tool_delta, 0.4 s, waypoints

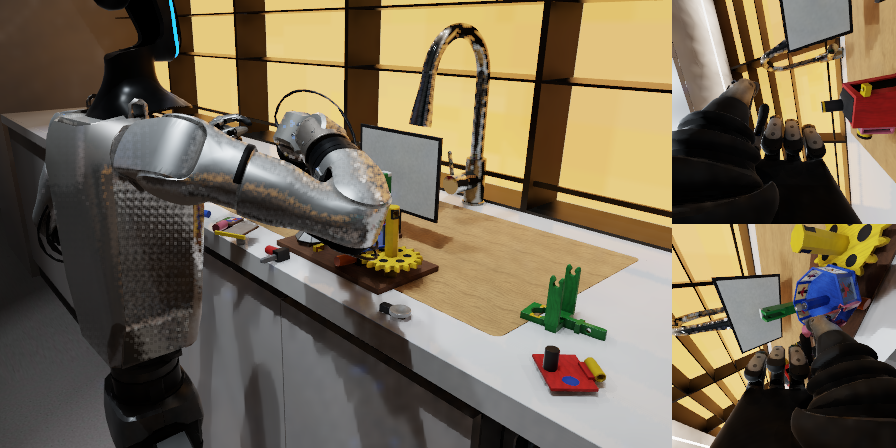R 2 240 844, 63 74 24, 39 -3 -92, 12, tips -4 -82 140, -3 -110 140, 3 -82 91, 19 -84 92, 32 -91 85. L -166 173 1049, 93 -34 -16, 9 -21 97, 24, tips -2 83 138, -2 122 139, 6 89 85, 19 95 84, 32 100 78. Camera 378, 0 33 94, 100 0 0

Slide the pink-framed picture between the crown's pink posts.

R499499502500500500488t500500500 L500500500500500500503t500501500i500499500r500500500
